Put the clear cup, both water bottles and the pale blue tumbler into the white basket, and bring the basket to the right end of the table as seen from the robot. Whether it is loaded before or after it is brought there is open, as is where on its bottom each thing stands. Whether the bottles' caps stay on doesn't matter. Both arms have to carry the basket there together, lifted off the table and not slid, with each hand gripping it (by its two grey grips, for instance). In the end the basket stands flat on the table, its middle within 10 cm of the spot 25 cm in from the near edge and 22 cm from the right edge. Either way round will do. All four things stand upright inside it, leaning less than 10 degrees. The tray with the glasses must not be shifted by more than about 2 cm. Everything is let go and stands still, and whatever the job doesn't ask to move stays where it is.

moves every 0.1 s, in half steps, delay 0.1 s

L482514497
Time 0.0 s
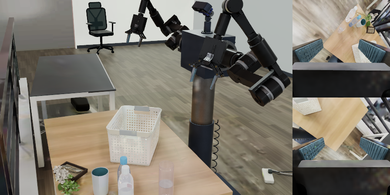C520 R476612818473596490415481549087 L559611585470595490415479547086

L467524492498498498500
L443542488494496496495
L423556484494494496495
L413566484494494496493
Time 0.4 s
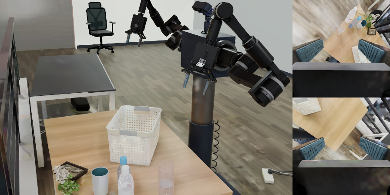C520 R476612818473596490415481549086 L549619583473595487413481546083

L405572481492496493500
L403572481492496493495
L403572483492494495500
L403574483492494493494
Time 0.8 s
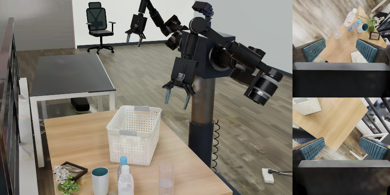C520 R476612818473596490415481549086 L529634579477596482411487543075

L401572483494496494500
L401572485494496494495
L401574485492496495500
L401574485492496495495
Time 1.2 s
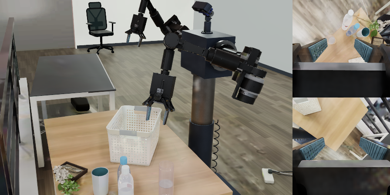C520 R476612818473596490415481549086 L508650575482596477408492539069

L401572485494494494500
L409566487494494494495
L415562488494496496500
L432544493494498498500
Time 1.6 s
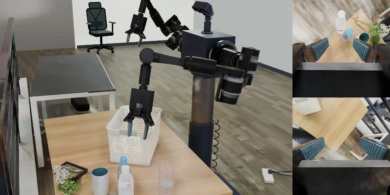C520 R476612818473596490415481549086 L489666571487595472406498535063

L452530497
L474514500
L492500501
L498496500
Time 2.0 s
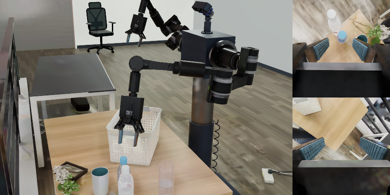C520 R476612818473596490415481549086 L480672570488595470406499535062

L498496500
L498496502
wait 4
L493516491
L487534485
L487546483
L489552481
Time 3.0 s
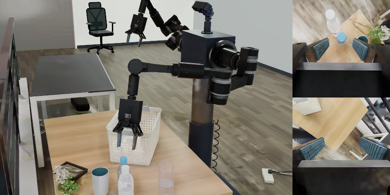C520 R476612818473596490415481549086 L479676567488595470406499535062

L493544483
L495536488
L497534490
L497534492
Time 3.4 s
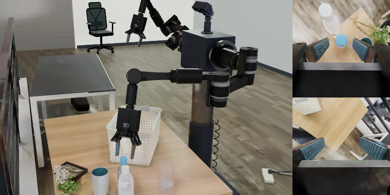C520 R476612818473596490415481549086 L477685564488595470406499535062

L498518496500500498494
L500504500500500498494
L498500500500500500488
L500500500500500500488
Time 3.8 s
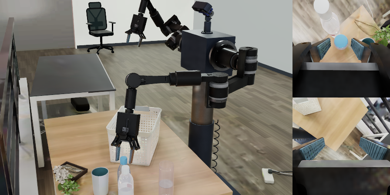C520 R476612818473596490415481549086 L476689563489595470406500535054

L500500500500500500488
L500500500500500500488
L500500500500500500488
L500500498500498500488
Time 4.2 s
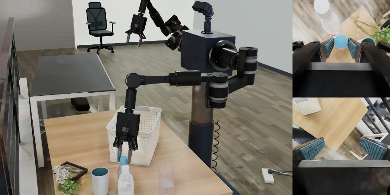C520 R476612818473596490415481549086 L476689563489595470406500535037

L500500500500500500488
L500500502500500500494
L500500500500500500494
L500500500500500500494
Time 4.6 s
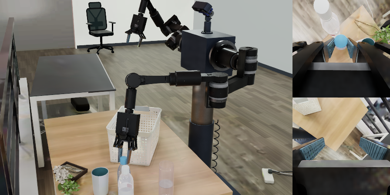C520 R476612818473596490415481549086 L476689563489595470406500535030

L500500500500500500504
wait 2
L500478500
L500454500
L503424518
L506404534
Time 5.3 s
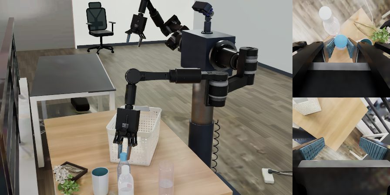C520 R476612818473596490415481549086 L477682564489595470406500534031

L508400559
L512406581
L512406589
L513408591
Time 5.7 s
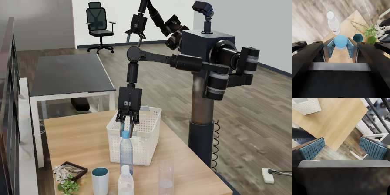C520 R476612818473596490415481549086 L479661578489595470406500534031

L514410589
L512406589
L513408591
L513410593
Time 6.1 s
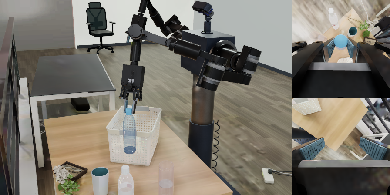C520 R476612818473596490415481549086 L482642597489595470406500534031

L515420599
L516430607
L518446616
L517460622
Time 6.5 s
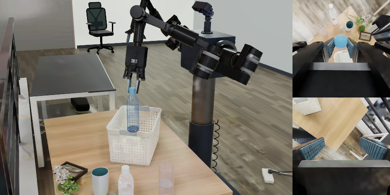C520 R476612818473596490415481549086 L485625619489595470406500534031

L519480626
L521496628
L518530614
L515560595
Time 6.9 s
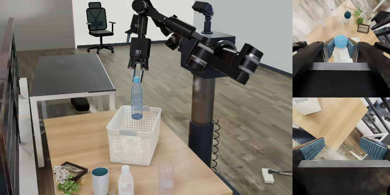C520 R476612818473596490415481549086 L490623646489595470406500534031

L510588557
L505606520
L502612504
L500610500
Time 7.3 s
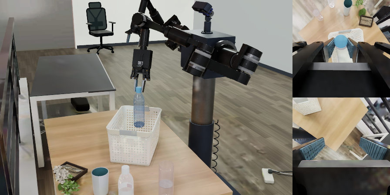C520 R476612818473596490415481549086 L492642656489595470406500534031

L502612500
L502612498
L502610500
L502610500
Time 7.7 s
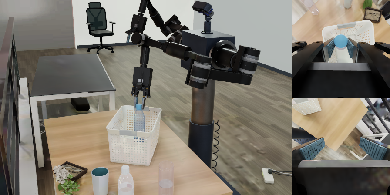C520 R476612818473596490415481549086 L492666656489595470406500535031

L502590500
L500568500
L500550500
L502538500
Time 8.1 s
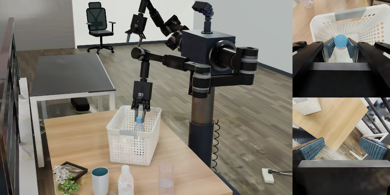C520 R476612818473596490415481549086 L492683656489595470406500535031

L502520500
L500506502
hold
hold
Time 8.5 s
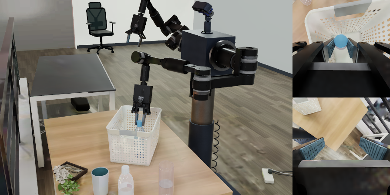C520 R476612818473596490415481549086 L492687656489595470406500535031

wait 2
L500498500500500500528
L500498500500500500528
L500476500500500500522
L500454500500500500505
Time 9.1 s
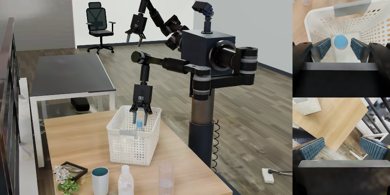C520 R476612818473596490415481549086 L492686656489595470406500535055

L500422498
L500400498
L494396468498502502500
L494400437498506502500
